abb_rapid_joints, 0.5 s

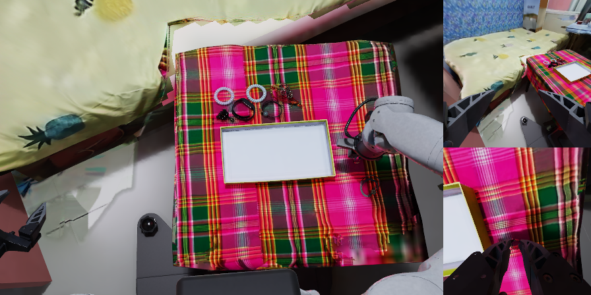R joints -15 -28 -28 -86 135 35 -34, 345 -357 46, -1 0 -100, -21 -98 0, 18. L joints 133 -73 -149 -120 -13 28 -69, 256 403 261, 75 -33 -57, -38 -92 3, 79. Camera 86 14 1169, 27 -2 -96, -8 -100 0
T_ROB_R: MoveAbsJ [-15.5,-28.1,-28.5,-85.8,135.2,34.9,-34.5], vmax, fine, tool0;
T_ROB_R: g_MoveTo 17.8;
T_ROB_L: MoveAbsJ [132.7,-72.8,-148.8,-120.2,-13.3,28.3,-69.1], vmax, fine, tool0;
T_ROB_L: g_MoveTo 78.8;

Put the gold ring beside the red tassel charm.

T_ROB_R: MoveAbsJ [-8.9,-33.2,-24.6,-86.9,149.7,35.3,-48.5], vmax, fine, tool0;
T_ROB_R: g_MoveTo 3.4;
